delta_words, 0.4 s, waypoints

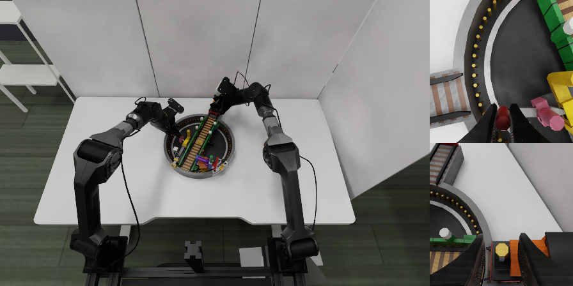R 21 817 678, -71 64 30, 38 -1 92, 28. L -146 868 567, 26 94 24, 72 -2 -69, 10. Camera 939, 2 86 51, 100 -3 0

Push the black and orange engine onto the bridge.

R right 1 down 6 near 1 tipnear 1 cw 1 tipright 1 open 1 L up 1 tipaway 0 close 5
